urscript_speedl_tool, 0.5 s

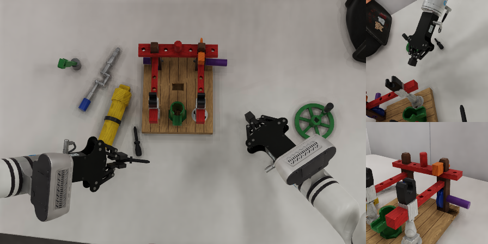R 132 966 285, -50 44 75, 83 0 56, 0. L -114 899 187, 70 67 26, -15 49 -86, 11. Camera 1018, 0 96 28, 100 0 0

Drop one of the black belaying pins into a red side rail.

speedl(in_tool([0.000, 0.000, 0.000, 0.00, 0.00, 0.00]), a=5) # right
rq_move(255) # right
speedl(in_tool([0.050, -0.124, 0.019, -0.07, 0.00, 1.18]), a=5) # left
rq_move(255) # left
